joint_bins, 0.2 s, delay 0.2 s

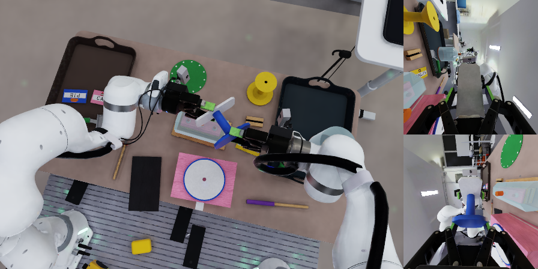R joints 13 -13 -5 -147 94 104 -41, 429 -119 237, 8 99 -10, -5 -10 -99, 71. L joints -28 16 6 -121 -107 96 49, 487 -53 227, -8 -99 10, 6 10 99, 82. Camera 232 -73 1048, 21 5 -98, 22 -98 0

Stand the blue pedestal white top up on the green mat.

128 128 128 128 128 128 128 91 128 128 128 127 127 128 127 122
